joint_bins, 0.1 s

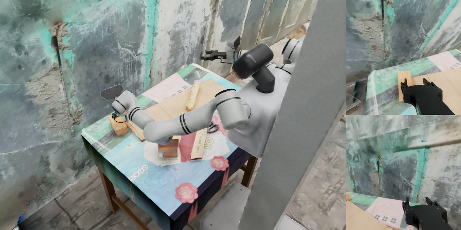R joints 10 115 -56 -86 -110 -51 122, 516 -329 184, 93 25 -27, 25 -97 -2, 64. L joints -39 -86 91 54 109 58 -157, 552 272 101, 57 -33 -75, -37 -92 13, 63. Camera -319 825 1040, 50 -53 -69, -72 -69 0

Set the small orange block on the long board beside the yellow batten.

128 128 128 128 128 128 128 255 129 128 127 126 127 127 131 255
